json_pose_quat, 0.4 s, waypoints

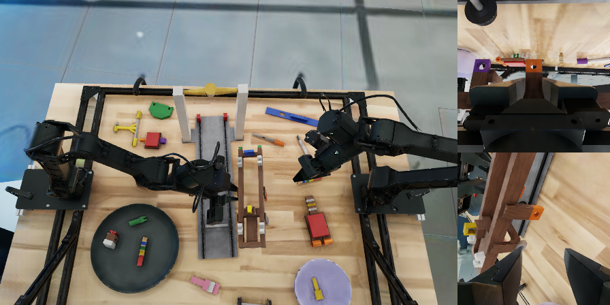R -4 -206 186, -28 64 -72, 35 -63 -70, 33. L -30 -37 113, -3 -84 -54, 100 -1 -5, 22. Camera -307 -1 1037, 40 -1 -92, 1 -100 2
{"right": {"position": [-0.004, -0.206, 0.186], "rotation": [0.371, -0.900, -0.222, 0.063], "gripper": 0.033}, "left": {"position": [-0.030, -0.037, 0.113], "rotation": [0.324, 0.615, 0.626, -0.354], "gripper": 0.022}}

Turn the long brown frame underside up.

{"right": {"gripper": 0.034}, "left": {"position": [-0.032, -0.052, 0.094], "rotation": [0.304, 0.629, 0.637, -0.327], "gripper": 0.000}}
